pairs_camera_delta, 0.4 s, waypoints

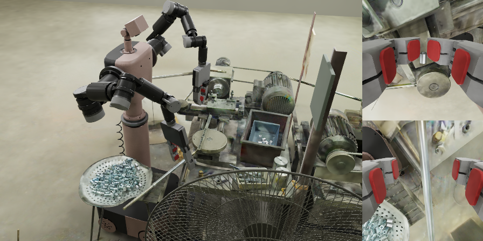R 14 226 1775, 23 79 56, 65 31 -70, 106. L 118 -108 2119, -2 82 57, -57 46 -68, 11. Camera 1318, 0 -83 -56

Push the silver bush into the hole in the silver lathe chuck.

R: position x=+0 y=+0 z=+0 | L: position x=+47 y=-78 z=-49 rotation rx=-4.8 ry=+21.4 rz=+13.1 grip=-1
